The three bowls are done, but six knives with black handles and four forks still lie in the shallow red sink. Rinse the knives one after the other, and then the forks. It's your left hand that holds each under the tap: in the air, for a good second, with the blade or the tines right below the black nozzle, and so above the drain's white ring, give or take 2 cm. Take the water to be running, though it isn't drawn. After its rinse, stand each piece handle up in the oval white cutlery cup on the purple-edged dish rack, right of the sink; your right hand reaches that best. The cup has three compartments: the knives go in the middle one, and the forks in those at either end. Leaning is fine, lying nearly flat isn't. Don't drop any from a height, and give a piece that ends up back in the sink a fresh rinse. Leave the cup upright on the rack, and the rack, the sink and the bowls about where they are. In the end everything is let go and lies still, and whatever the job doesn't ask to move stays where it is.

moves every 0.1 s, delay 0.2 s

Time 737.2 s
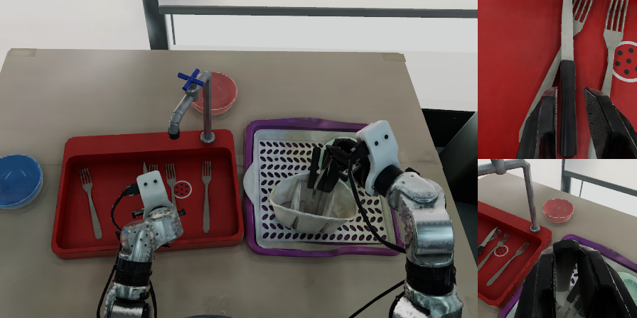C558 R544642346448535578582497557017e570646275 L462708348476576561593500537021e458684283

hold
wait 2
R501509503497502501490 L500503501502501501500
R502519506494505502490 L499506502504502502500
R504531511490508503490 L499511502504501502500
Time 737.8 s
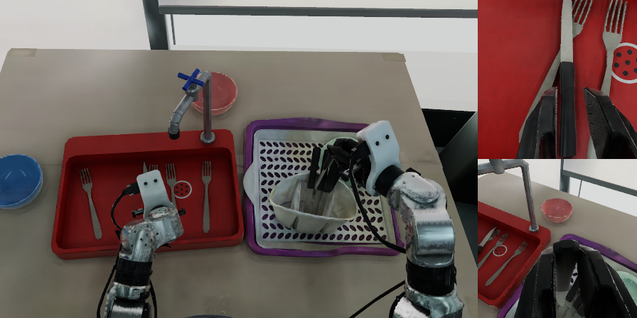C558 R544642346449536578583497556017e570646275 L462707349476575561593500537021e458684283

R505538514487509504490 L498515501
R504528511490507504490 L499512500
R507530511488507504490 L499513499
R508534513486507504490 L498513499
